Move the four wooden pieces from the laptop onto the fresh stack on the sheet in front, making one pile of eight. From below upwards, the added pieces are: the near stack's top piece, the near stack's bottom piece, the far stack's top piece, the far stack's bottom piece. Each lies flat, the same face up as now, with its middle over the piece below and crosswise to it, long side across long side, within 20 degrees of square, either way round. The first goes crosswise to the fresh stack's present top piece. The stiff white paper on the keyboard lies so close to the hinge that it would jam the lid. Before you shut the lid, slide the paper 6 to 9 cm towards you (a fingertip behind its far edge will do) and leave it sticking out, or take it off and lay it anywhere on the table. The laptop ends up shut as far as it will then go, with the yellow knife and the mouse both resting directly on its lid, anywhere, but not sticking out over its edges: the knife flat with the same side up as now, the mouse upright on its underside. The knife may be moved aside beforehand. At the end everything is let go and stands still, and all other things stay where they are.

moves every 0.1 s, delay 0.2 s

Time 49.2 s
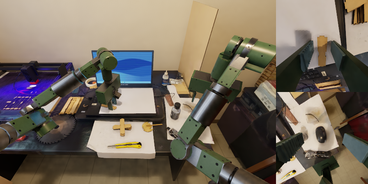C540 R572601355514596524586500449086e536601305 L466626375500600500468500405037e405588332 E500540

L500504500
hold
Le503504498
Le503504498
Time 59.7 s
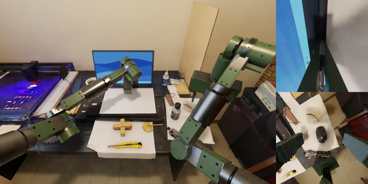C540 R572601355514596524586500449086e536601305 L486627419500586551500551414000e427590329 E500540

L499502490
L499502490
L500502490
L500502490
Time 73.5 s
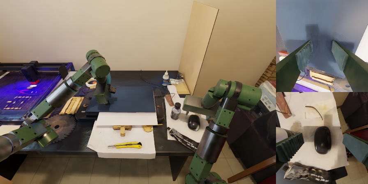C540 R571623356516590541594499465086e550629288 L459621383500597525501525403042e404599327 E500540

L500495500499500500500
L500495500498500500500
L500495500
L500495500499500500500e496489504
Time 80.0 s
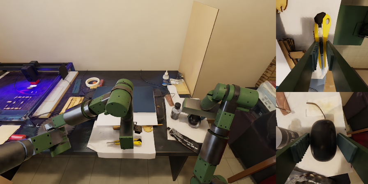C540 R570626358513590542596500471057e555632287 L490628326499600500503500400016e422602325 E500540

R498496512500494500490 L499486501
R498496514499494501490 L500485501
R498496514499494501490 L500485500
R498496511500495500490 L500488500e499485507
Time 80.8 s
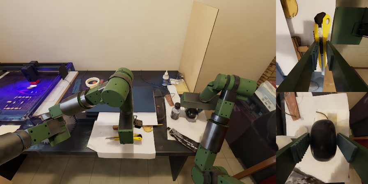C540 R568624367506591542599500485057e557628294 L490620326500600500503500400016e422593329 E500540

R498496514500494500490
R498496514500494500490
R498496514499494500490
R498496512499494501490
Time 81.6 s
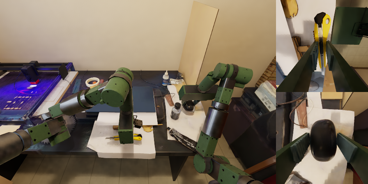C540 R566622377498592540600501503057e560623302 L490620326499600500503500400016e422593329 E500540

R498496512500496500490
R498496510500496500490
R499497508500496500490
R499497508500496500490
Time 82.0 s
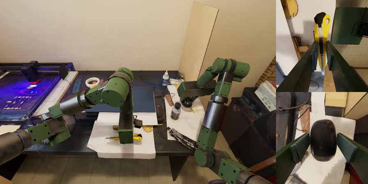C540 R565621382496592539600501510057e561620306 L490620326499600500503500400016e422593329 E500540

R499498508500497500490
R499498507500497500490
R499498506500497500490
R500497505500498501490
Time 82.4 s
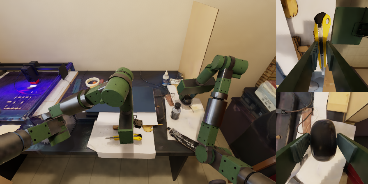C540 R565620385494592539599501515057e562618308 L490620326499600500503500400016e422593329 E500540

R500498505499498501490
R500498505500498500490
R499498504500498500490
R499499504
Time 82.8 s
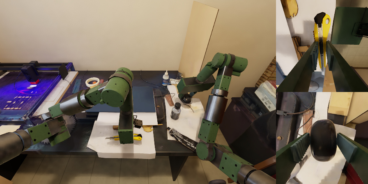C540 R565619388491592538598501519057e563617310 L490620326499600500503500400016e422593329 E500540

R499498505500498500490
R500498504
R500498504500498500490
R499498504
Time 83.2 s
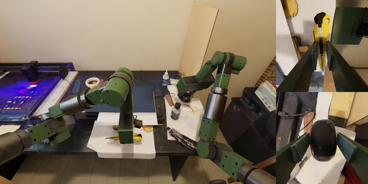C540 R564619389490592537598501522057e563616311 L490620326499600500503500400016e422593329 E500540

R499498504500498500490
R500499504500498500490
R500498504500498500490
R500499503
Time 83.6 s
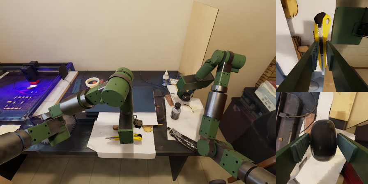C540 R564618391489592537597501525057e564614312 L490620326499600500503500400016e422593329 E500540

hold
hold
hold
L501499505500498500490e500499500
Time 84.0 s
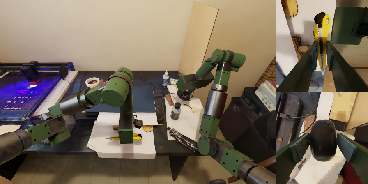C540 R564618392489592536597501526057e564614313 L490620326499600500503500400016e421593329 E500540

L502497520500493499490e499497501
L502493539501486498490e498495502
L500491556502480497490e499493503
L494490569502475497490e499491503
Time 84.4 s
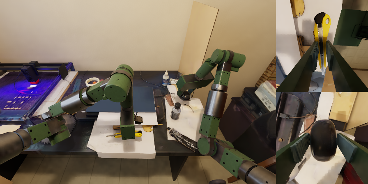C540 R564618392489592537597501526057e564614313 L490619332500600500511500401015e421592330 E500540

L485491577501472498490e499489504
L475493579500470499490e499487504
L465496575499470499490e498488504
L457501567498471500490e498488504
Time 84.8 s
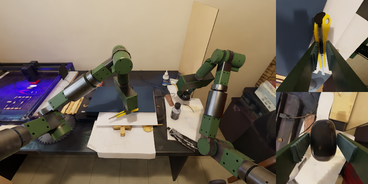C540 R564618392489592537597501526057e564614313 L487616358503600503543501410015e421589331 E500540

L453506557496473501490e499488503
L453510545495476502490e500489503
L457512532495480502490e500490502
L464512522495484502490e500492502
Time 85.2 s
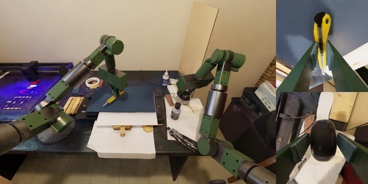C540 R564618392489592537597501526057e564614313 L470617387502600500577499436015e420584332 E500540

L473510513496489501490e500494501
L485506506497494501490e500497501
L494502502e500498500
hold
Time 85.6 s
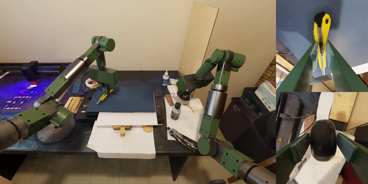C540 R564618392489592537597501526057e564614313 L454622397500600493590497457016e420581333 E500540

hold
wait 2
R493498501e499499500
R473496503e495497500
R449494503501499500490e490495500
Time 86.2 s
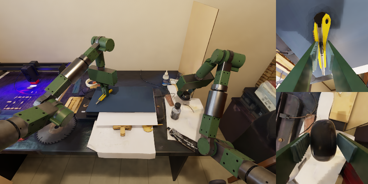C540 R563618392489592536597501526057e564614313 L453623397499600492591497459016e420580333 E500540

R430494501501498500490e486493500
R420496497e484492500
R417500491e483491499
R423504487e484492499
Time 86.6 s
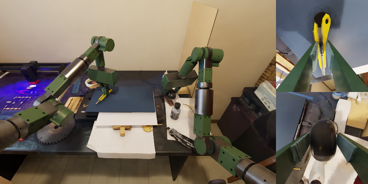C540 R540616393488592537596502526057e560612313 L453623397499600492591497459016e420580333 E500540

R435507485e486493499
R451507486499501500490e490494499
R471505490e493496500
R490501496e497498500
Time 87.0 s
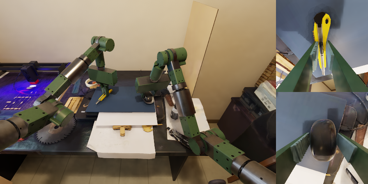C540 R510618388488592537596502527057e554609313 L453623397499600492591497459016e420580333 E500540

hold
hold
hold
hold
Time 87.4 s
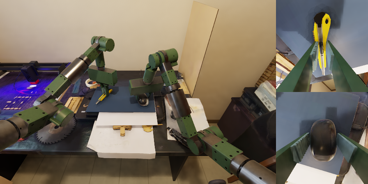C540 R505620386488593536596502526057e553608313 L453623397499600492591497459016e420580333 E500540

R500502500 L500502500
R500503500 L501503500
R500504500 L500504500
R500504500 L500504500
R500504500 L500504500
R500502500 L500502500
R500502500e506500503 L500503500
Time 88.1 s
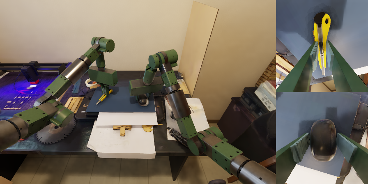C540 R505621386488592536596502526057e553608312 L453624397500600492591497459016e420581333 E500540

R500503500e507501503 L500504500
R501502501 L500503500
R500502500 L499502500
R500502500 L499502500
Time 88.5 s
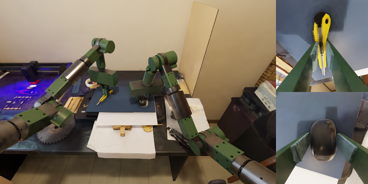C540 R505622386488592536596502526057e555609313 L453625398500600492591497459016e420581333 E500540

hold
hold
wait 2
R500500500500500500530 L500500500500500500536
R500500500500500500530 L500500500500500500536
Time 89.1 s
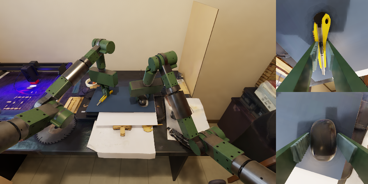C540 R505622386488592537596502526057e555609313 L453625398500600492591497459016e420582333 E500540

R500500500500500500518 L500500500500500500523
hold
hold
hold
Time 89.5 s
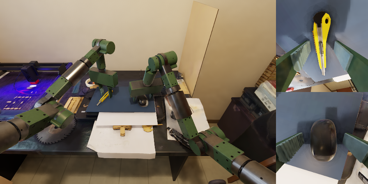C540 R505622386488592537596502526086e555609313 L453626397500600492591497459051e420582333 E500540

hold
R500494499 L500493500
R500488497 L500488500
R500486497 L500487500
R500486496 L500487497
R500487494 L500487493
R499488493 L500487492
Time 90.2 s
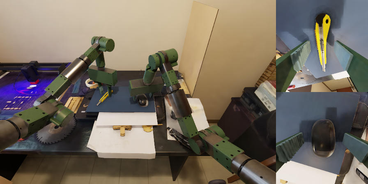C540 R505620385488592536596502526086e554608313 L453623398499600492591497459051e420580333 E500540

R500488494 L501488493
R500487494 L500488493
R500487494 L500488492e492499501
R499487493 L500488492e491498502
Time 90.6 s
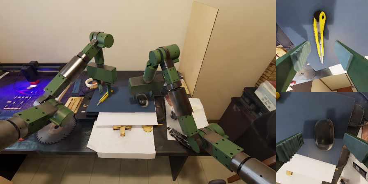C540 R505614382488592536596502526086e553606314 L453617394499600492591497458051e420580333 E500540

R500489494 L499489494
R500494497e504496504 L500494497
R500498500e504498504
hold
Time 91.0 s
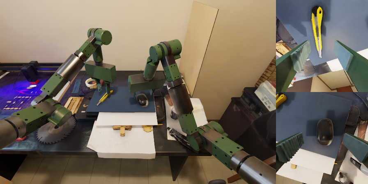C540 R505610380488592536596502526086e553604315 L453613391499600492591497458051e418580334 E500540

hold
hold
hold
hold
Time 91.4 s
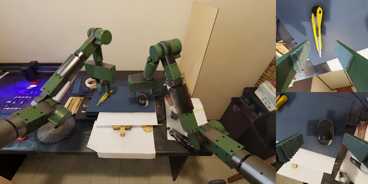C540 R505609380488592537596502526086e554604316 L453613391499600492591497458051e418580334 E500540

hold
hold
hold
hold
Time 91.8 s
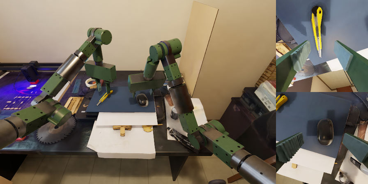C540 R505609380488592537596502526086e554604316 L453613391499600492591497458051e418580334 E500540

hold
hold
hold
hold
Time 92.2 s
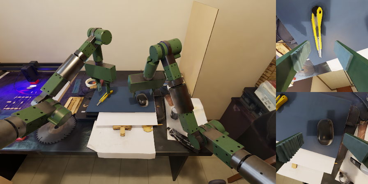C540 R505609380488592537596502526086e554604316 L453613391499600492591497458051e418580334 E500540

done
